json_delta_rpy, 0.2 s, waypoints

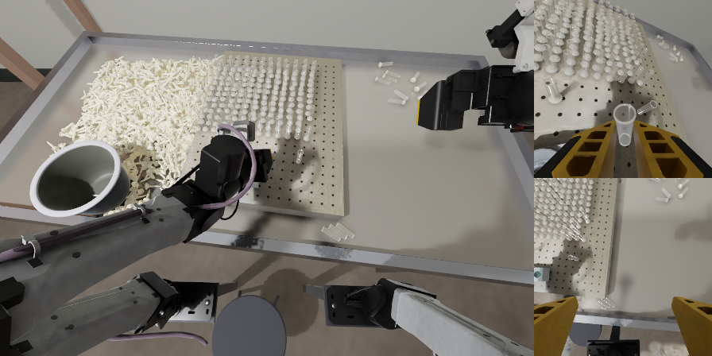R 275 -279 367, 50 -1 -86, -2 -100 0, 94. L 333 26 164, 77 -43 -48, -22 -88 42, 14. Camera 54 2 608, 43 2 -90, 2 -100 -1

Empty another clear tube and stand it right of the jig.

{"right": {"position": {"x": 0.1, "y": 0.1, "z": 0.3}, "rotation": {"roll": 0.0, "pitch": -0.1, "yaw": 0.0}}, "left": {"position": {"x": 0.0, "y": -29.4, "z": -23.8}, "rotation": {"roll": 10.2, "pitch": -7.2, "yaw": -1.6}, "grip": 0.08}}
